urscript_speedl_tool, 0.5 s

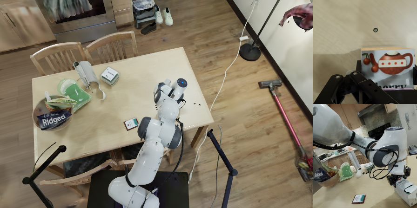R 91 1524 805, -23 96 14, 58 2 81, 68. Camera 1589, 1 89 46, 100 -1 0

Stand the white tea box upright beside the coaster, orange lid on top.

speedl(in_tool([0.036, -0.110, 0.012, 0.09, 0.00, -0.36]), a=5)
rq_move(111)
